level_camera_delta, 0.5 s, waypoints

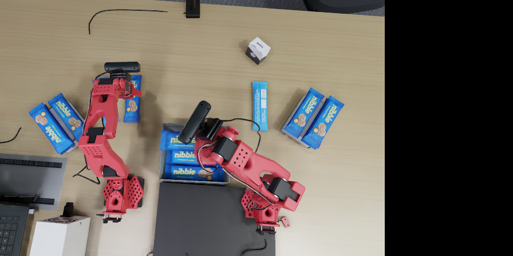R 9 537 102, -26 95 17, -4 17 -98, 36. L -197 659 278, -1 97 24, -100 -2 3, 48. Camera 700, 0 97 25, 100 0 0

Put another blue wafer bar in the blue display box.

R502524503497499495493 L498511499500498500501
